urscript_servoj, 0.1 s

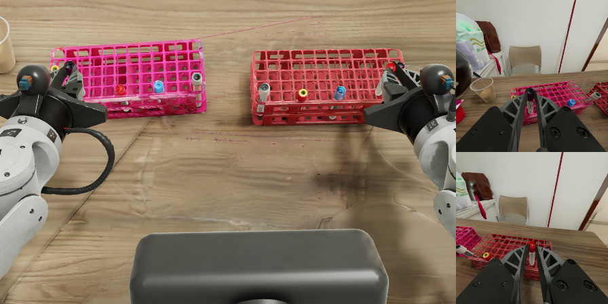R joints -104 -41 84 -123 51 27 -20, 486 -238 157, 91 15 -40, 17 -99 0, 14. L joints 99 -39 -76 -125 -57 24 32, 486 224 160, 91 -10 -40, -10 -99 0, 15. Camera -8 18 852, 46 -2 -89, -2 -100 2
servoj([-1.8140, -0.7172, 1.4641, -2.1471, 0.8887, 0.4716, -0.3466]) # right
rq_move(213) # right
servoj([1.7336, -0.6858, -1.3191, -2.1745, -0.9998, 0.4203, 0.5602]) # left
rq_move(209) # left

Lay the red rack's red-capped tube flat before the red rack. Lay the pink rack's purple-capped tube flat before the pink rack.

servoj([-1.7450, -0.7491, 1.4883, -2.2468, 1.0337, 0.7186, -0.4916]) # right
rq_move(232) # right
servoj([1.6571, -0.7240, -1.3415, -2.2601, -1.1621, 0.6485, 0.7154]) # left
rq_move(228) # left
